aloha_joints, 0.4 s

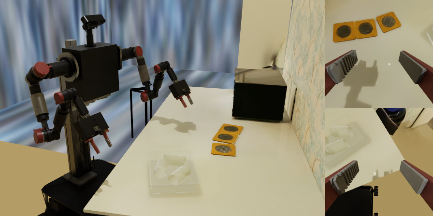R joints 125 -77 -82 -113 15 112 -2, 508 -379 215, 61 1 -79, 0 -100 -1, 70. L joints -104 -87 112 -135 6 113 -20, 510 378 214, 59 0 -81, 0 -100 0, 70. Torso joints 530. Base. Head 0 48. Camera 1491 -1291 890, -54 77 -34, 81 58 0
[-1.822, -1.512, 1.962, -2.351, 0.097, 1.972, -0.344, 1.00, 2.182, -1.340, -1.424, -1.975, 0.261, 1.955, -0.041, 1.00, 0.530, 0.000, 0.000, 0.000, 0.000, 0.836]

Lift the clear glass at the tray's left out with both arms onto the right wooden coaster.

[-1.822, -1.512, 1.962, -2.351, 0.097, 1.972, -0.344, 1.00, 2.182, -1.340, -1.424, -1.975, 0.261, 1.955, -0.041, 1.00, 0.530, 0.020, 0.002, -0.015, 0.000, 0.836]
